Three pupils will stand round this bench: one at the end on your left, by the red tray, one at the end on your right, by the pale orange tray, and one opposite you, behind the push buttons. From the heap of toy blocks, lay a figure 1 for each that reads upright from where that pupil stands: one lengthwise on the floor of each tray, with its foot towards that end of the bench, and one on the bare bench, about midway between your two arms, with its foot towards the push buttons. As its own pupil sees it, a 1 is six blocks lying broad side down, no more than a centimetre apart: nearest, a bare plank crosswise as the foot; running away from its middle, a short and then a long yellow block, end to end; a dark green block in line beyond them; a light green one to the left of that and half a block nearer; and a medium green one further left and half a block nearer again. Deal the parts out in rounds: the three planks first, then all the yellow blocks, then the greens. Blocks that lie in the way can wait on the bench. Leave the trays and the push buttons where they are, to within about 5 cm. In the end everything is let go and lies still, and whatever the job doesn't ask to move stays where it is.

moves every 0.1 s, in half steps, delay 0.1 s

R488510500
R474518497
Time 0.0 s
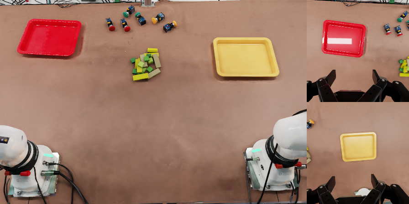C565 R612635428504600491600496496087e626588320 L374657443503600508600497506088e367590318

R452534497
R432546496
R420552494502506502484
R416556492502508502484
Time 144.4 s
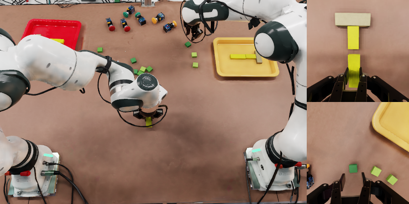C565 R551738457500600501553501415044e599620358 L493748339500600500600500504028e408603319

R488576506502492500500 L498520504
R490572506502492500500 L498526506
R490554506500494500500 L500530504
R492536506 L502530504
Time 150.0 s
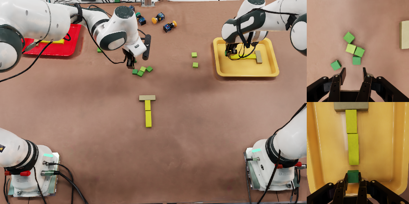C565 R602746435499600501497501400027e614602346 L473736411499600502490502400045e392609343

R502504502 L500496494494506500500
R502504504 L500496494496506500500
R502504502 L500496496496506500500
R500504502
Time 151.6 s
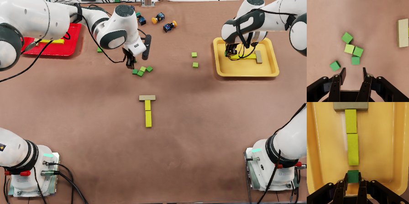C565 R602746435500600501497501400027e614602346 L473736410499600500487500401045e392610344

hold
hold
hold
hold
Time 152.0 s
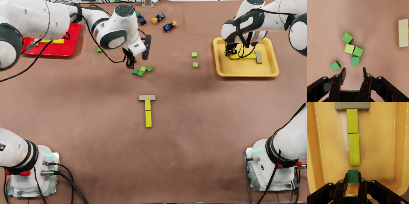C565 R602746435500600501497501400027e614602346 L473736410499600500487500401045e392610344

hold
R502502498500500498490 L504512502502498498500
R502506496498500496490 L506522506
R502510496 L506550506502496496500
R502516494 L506574506502496496500
R506518494 L506584506504496496500
R508520496 L504582506504496498500
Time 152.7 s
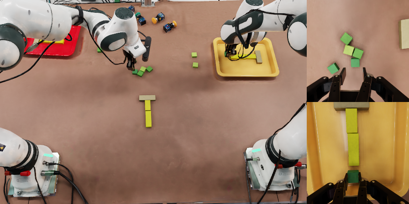C565 R602748434500600500498500400027e613603347 L473743410501600499488499401045e393612346

R510518498 L502564508506496500500
R510514498500502496490 L502546510506496500500
R508510500 L500530510506498502500
R504504500 L498520510506498504500
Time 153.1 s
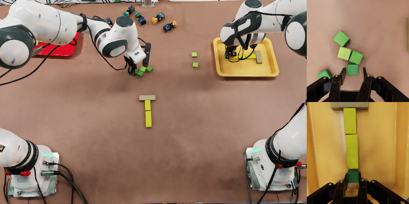C565 R603751434501600499497499400027e613604348 L473752409502600497489497401045e394616349

L496514510508498504500
L498510510508498502500
L498508510508498502500
L498506510508498502500
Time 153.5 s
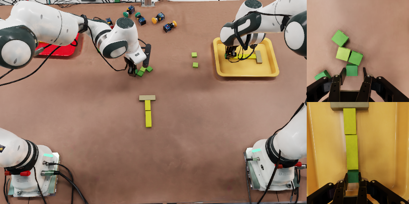C565 R603751434502600500497500400027e613604348 L473753409501600497488497401045e395617350

L498506512508498502500
L498506510508498502500
R504500500500500498517 L500506508
R502500500500500500517 L500504504
R502498498500500500517 L500502502500498500460
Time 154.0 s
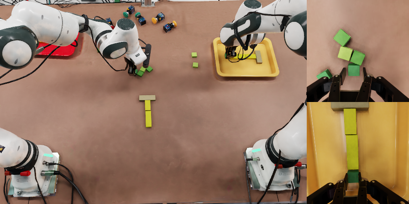C565 R603751434502600500497500400033e613604348 L473753410500600500489500401045e395617350

R502498498500500500510 L498500500500500500460
R500484494 L498498500500500500460
R498472490496500500500 L500498500500500500473
R482454492496488500500 L496484496498500502474
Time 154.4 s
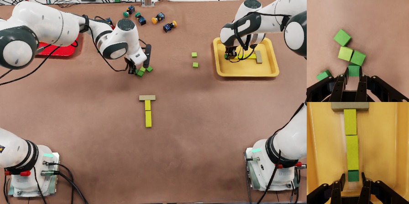C565 R603751434503600500497500400044e613604348 L473753410500600500489500401027e395618350

R466438493496478500500 L492470492496500502474
R454436491496464502500 L497454474496498502490
R450440489496454504500 L501436454496496502490
R450452489496446504500 L508436428496484502490
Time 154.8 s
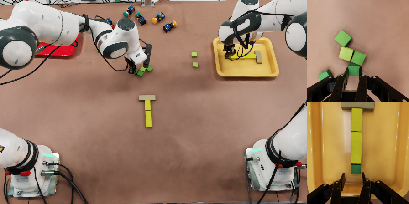C565 R598745436504600501510500400044e612603346 L474751410500600501490501401027e396616349

R454462489494444504500 L508442406498474502490
R454468491494442504500 L506456394498462502490
R454470493494442504500 L504468392498456500490
R456472495496442504500 L502474396498450500490
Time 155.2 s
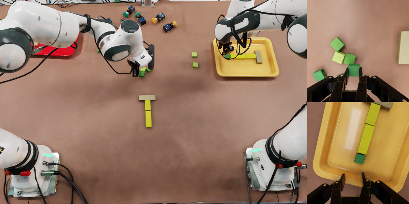C565 R590742436503600501539500408044e612602345 L479746397500600501509501400027e397611343

R456474495496442504500 L498480402498448498490
R458476495494442504500 L496482406496446500490
R458478493494442502500 L496482408496446500490
R458480495494442502500 L496482408498446500490
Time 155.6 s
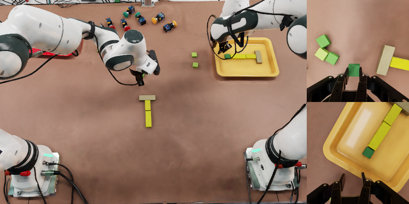C565 R584740436502600502560500420044e611602345 L482746386500600500532500405027e399608338

R456482497494442502500 L498482408498446500490
R456486497494442502500 L496480408498446500490
R456488499494442502500 L496480408498446500490
R456492501494444502500 L496480410498446500490
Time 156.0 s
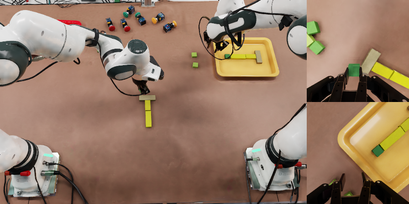C565 R578738436502600502579500439044e611602345 L485746374500600500556500417027e401606333

R456494503494444502500 L496480412500446500490
R456494503494442502500 L496480412500446500490
R456494503494442502500 L496480412498446498490
R456494503494442502500 L496482412498446498490
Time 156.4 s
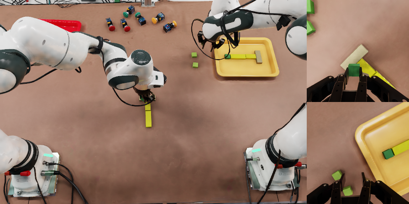C565 R571738437501600502593500462044e610603346 L488746362500600501576501435027e404604328

R456492503494442502500 L494482412498446498490
R452492505494442502500 L494482414498446500490
R448492505494442502500 L496482412498446500490
R446492505494454502500 L496480414498446500490
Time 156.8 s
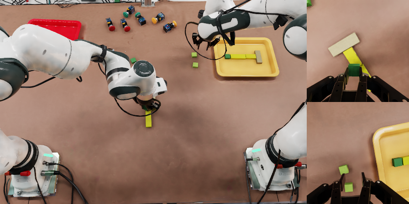C565 R564737437501600502599499489044e609604347 L491746349500600501591500458027e405603323

R446492505494464502500 L496482414498446500490
R464494503494478502500 L496482414498446500490
R480494502494486502500 L496484418498448500490
R492496500494490500500 L491484438498462500490
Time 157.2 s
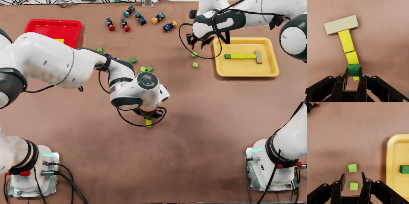C565 R558737438500600502600500500044e608606349 L494746337500600501599500484027e407602318

R496496498496492500500 L489486448498470500490
R496494498496492500500 L487488456498476500490
R496494498496492502500 L487490458498480498490
R496494498496494502500 L487490460498484498490
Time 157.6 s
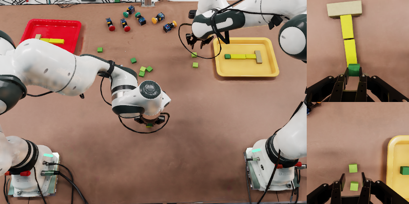C565 R558736438501600501600499502044e608606349 L495746330500600501600500497027e409602316

R498496498 L485490464498486500490
L483492470498490500490
L483496476498492500490
L485498478498494500490
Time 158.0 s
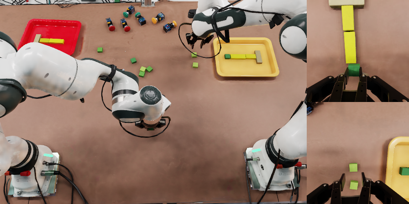C565 R558736438500600500600500504044e608606349 L496747326500600501600500501027e409602314

R496502498 L484502480498494500490
R496500498 L484502480
L486502484
L486500488
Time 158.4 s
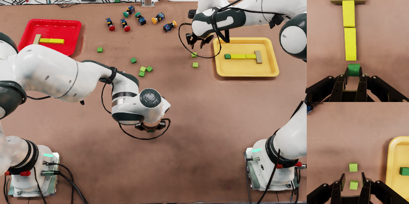C565 R558736438500600500600500504044e608606350 L496748324500600501600500503027e410602314

L486498492
L486498494
L486498494
L488498494
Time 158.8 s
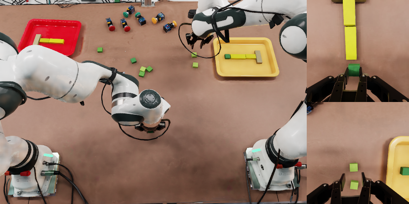C565 R558736438500600500600500504044e608606350 L495748324500600501600500503027e410602313

L490496494
L492492496
L494490498
L496490500
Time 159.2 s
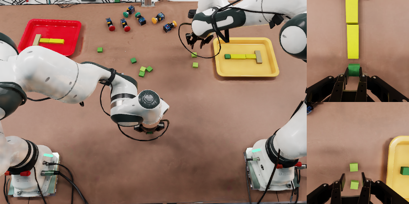C565 R558736438500600500600500504044e608606350 L494748323500600500600500504027e410602313

L498492502
L498496502
hold
hold
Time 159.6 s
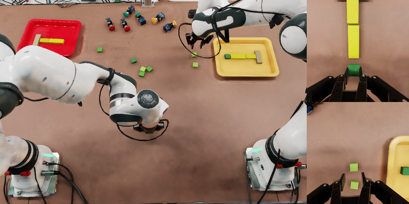C565 R558736438500600500600500504044e608606350 L494747323500600500600500504027e409601312

hold
hold
hold
hold
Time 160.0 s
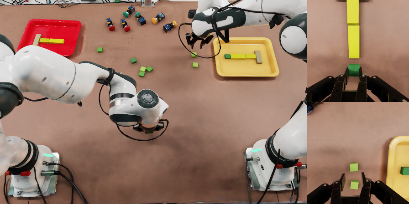C565 R558736438500600500600500504044e608606350 L494747323500600500600500504027e409601312

R498510504 L500504502502500502490
R496522508502500502500 L500508504506500502490
R496550508 L500514504
R496574508500500502500 L500520504
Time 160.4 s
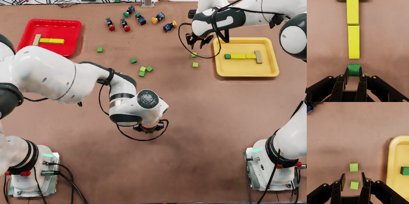C565 R557737438500600500600500504044e608608351 L494747323500600501600500503027e409601312

R496584508 L502524506
R498582508 L502530512
R498564512 L506530514
R498546514 L508532514
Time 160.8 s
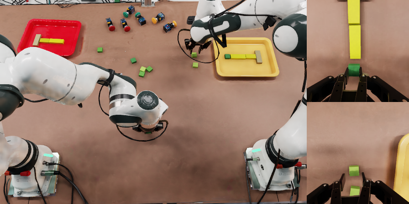C565 R557749437499600498600501503044e607612355 L493749324499600501600501503027e410601312

R502532510 L510528510
R504522506500498498500 L512524506
R504516504 L514520506
R502510506 L514516506
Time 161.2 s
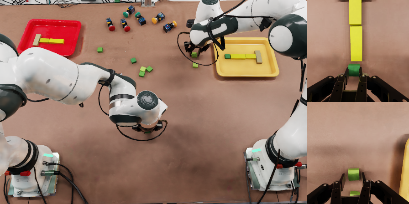C565 R557752437499600498600501504044e606614356 L492750324499600501600501503027e410602312

R502508506 L514516506
R502508506 L514516506
R502508506 L512516504
R502508506 L512512504
